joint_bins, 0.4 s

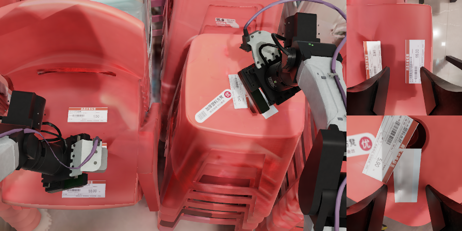R joints -5 127 106 -50 -15 -35, 485 -266 91, 34 23 -91, 54 -84 0, 60. L joints -6 100 59 -37 39 83, 322 135 71, 9 -65 -76, -99 0 -12, 47. Camera 2 -1 928, 47 -6 -88, -3 -100 6

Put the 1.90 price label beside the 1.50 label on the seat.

128 127 127 129 128 129 124 128 128 129 128 129 128 137
